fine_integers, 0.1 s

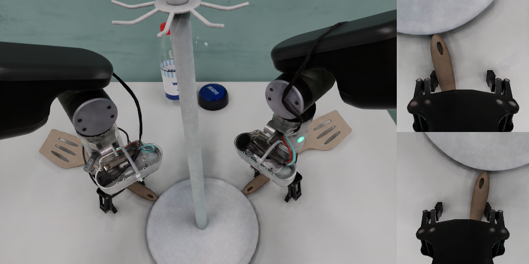R 477 -128 14, 1 -2 -100, 76 65 0, 70. L 474 177 12, 1 1 -100, -75 66 0, 69. Camera 180 22 501, 68 0 -73, -4 -100 -4
47707,-12775,1369,13052,28388,-178,6960,47385,17715,1202,-12838,28498,87,6876

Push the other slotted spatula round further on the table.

47730,-12780,1375,13083,28374,-172,6924,47440,17627,1382,-12815,28519,71,6958
